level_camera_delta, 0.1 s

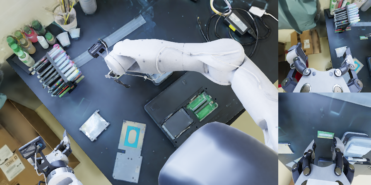R -80 1209 346, -13 98 12, 68 0 73, 52. L -296 1047 53, -44 59 67, 83 -1 56, 121. Camera 1264, 0 98 20, 100 0 0

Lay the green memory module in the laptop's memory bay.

R504507504500461501499
